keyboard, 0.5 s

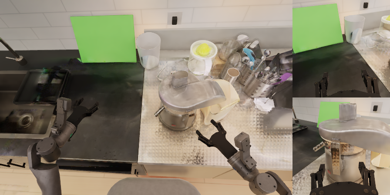R 194 691 257, -54 10 83, 84 0 55, 72. L -306 671 385, 32 27 91, 94 -1 -33, 72. Camera 911, -6 86 51, 100 7 0

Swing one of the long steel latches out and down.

R> a36 f2 w22 i6 e12 j2 x28
